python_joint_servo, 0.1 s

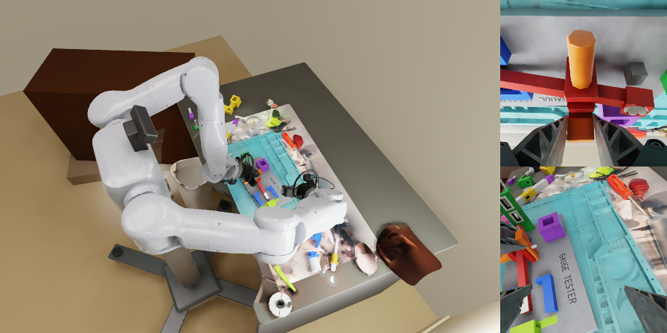R joints 0 -57 -44 -60 88 -1 54, 496 -88 90, 2 76 -65, 94 -24 -25, 81. L joints -23 -101 64 -114 -3 49 -29, 417 42 63, 70 4 -71, -6 100 0, 22. Camera 68 -577 1118, 26 51 -82, 89 -45 0
right.servo_j([0.005, -0.996, -0.772, -1.040, 1.541, -0.018, 0.947])
right.gripper.move(0.081)
left.servo_j([-0.395, -1.768, 1.108, -1.983, -0.051, 0.856, -0.501])
left.gripper.move(0.022)

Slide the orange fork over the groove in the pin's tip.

right.gripper.move(0.083)
left.servo_j([-0.405, -1.765, 1.106, -1.992, -0.051, 0.851, -0.501])
left.gripper.move(0.007)
